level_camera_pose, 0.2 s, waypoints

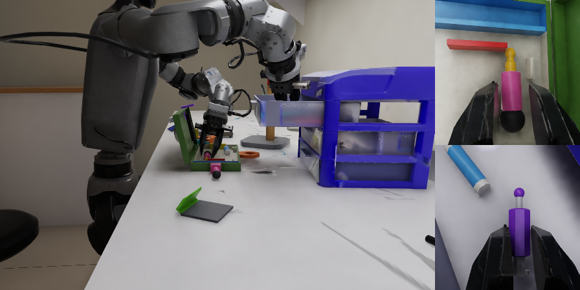R 147 61 659, 30 75 59, 88 2 -47, 14. L -24 183 755, -20 78 -59, -97 -23 2, 21. Camera 208, 0 21 98, 100 0 0
R537515415530575559588502453014 L494546439480578441403477502021

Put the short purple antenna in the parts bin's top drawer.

R538516415531574559589500453000 L494547439480579442403477502020
